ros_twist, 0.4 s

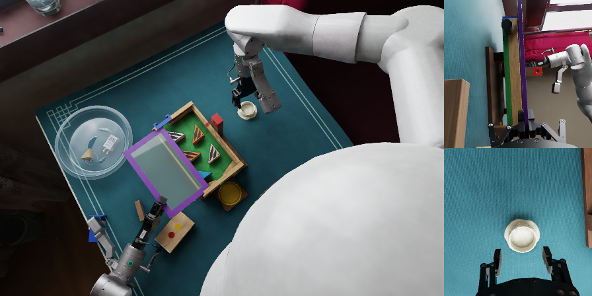R 411 -209 64, -21 1 -98, 2 100 0, 58. L 274 154 75, 53 -85 -2, 0 -3 100, 5. Camera 124 56 916, 22 -14 -97, -52 -86 0

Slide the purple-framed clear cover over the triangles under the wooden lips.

right_twist: {linear: {x: 0.000, y: 0.000, z: 0.000}, angular: {x: 0.00, y: 0.00, z: 0.00}}
right_gripper: {position: 0.058}
left_twist: {linear: {x: 0.002, y: -0.027, z: -0.003}, angular: {x: -0.03, y: 0.01, z: 0.00}}
left_gripper: {position: 0.000}
